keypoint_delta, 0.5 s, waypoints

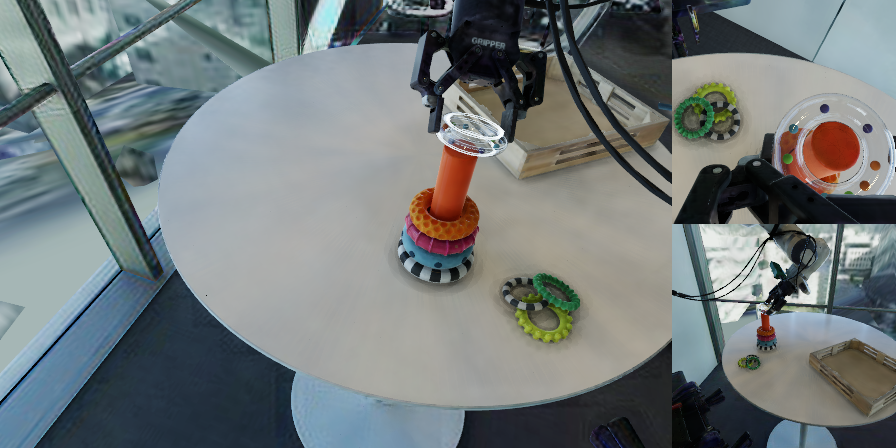R 152 297 421, -12 73 -67, -98 -19 -4, 83. Camera 500, 0 72 69, 100 0 0

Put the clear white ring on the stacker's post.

R493501491461492498539507501
